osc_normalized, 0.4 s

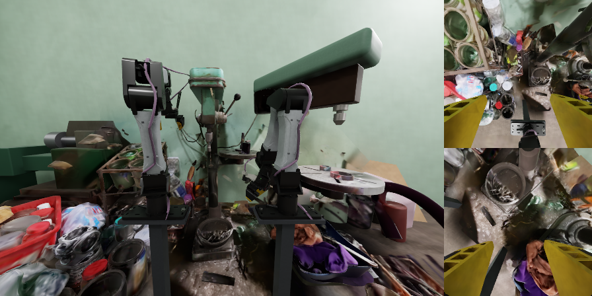R 213 -165 330, 23 28 -93, 74 -67 -3, 77. L 276 272 680, 46 2 -89, 3 -100 -1, 94. Camera -416 2 655, 99 0 -12, 0 -100 0

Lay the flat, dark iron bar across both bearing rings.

[-0.036, 0.145, -0.191, -0.018, 0.024, 0.123, -0.52, 0.000, 0.000, 0.000, 0.000, 0.000, 0.000, -1.00]
